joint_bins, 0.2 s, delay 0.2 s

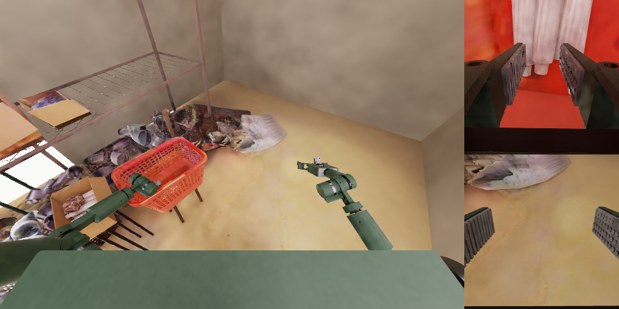R joints 113 -89 73 77 -9 -51 -158, 682 -419 602, 76 -1 -65, -1 -100 0, 85. L joints -110 -79 124 -53 -5 52 16, 616 488 389, 32 12 -94, -66 -68 -31, 33. Torso joints 16. Base. Camera 113 2 1320, 66 1 -75, 0 -100 -1

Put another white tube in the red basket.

128 128 128 128 128 128 128 255 125 135 127 91 121 171 127 135 128 128 128 128
